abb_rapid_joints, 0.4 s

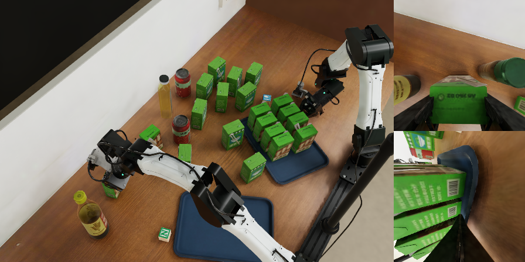R joints -45 125 57 -58 -56 -43, 251 -304 20, 34 81 -48, -17 -44 -88, 0. L joints 1 147 131 -45 -10 -15, 609 290 74, 47 18 -86, 33 -94 -1, 53. Camera 78 580 1101, 33 -47 -82, -82 -58 0
T_ROB_R: MoveAbsJ [-45.4,125.2,56.7,-57.5,-55.8,-43.0], vmax, fine, tool0;
T_ROB_R: g_MoveTo 0.0;
T_ROB_L: MoveAbsJ [0.6,146.9,130.8,-44.9,-9.8,-15.0], vmax, fine, tool0;
T_ROB_L: g_MoveTo 53.3;

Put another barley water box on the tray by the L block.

T_ROB_R: MoveAbsJ [-45.6,125.0,55.9,-56.2,-51.6,-42.5], vmax, fine, tool0;
T_ROB_L: MoveAbsJ [-3.0,121.7,110.5,-43.3,-10.1,-14.8], vmax, fine, tool0;
T_ROB_L: g_MoveTo 30.5;
